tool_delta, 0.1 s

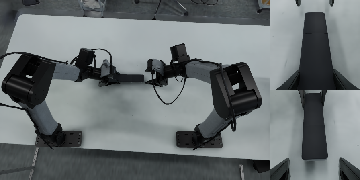R 59 766 335, -82 56 2, 3 0 100, 61. L -83 791 338, 89 46 -1, -1 0 -100, 38. Camera 817, 0 94 33, 100 0 0

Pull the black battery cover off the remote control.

R497497506502500501501 L480508504500496497462
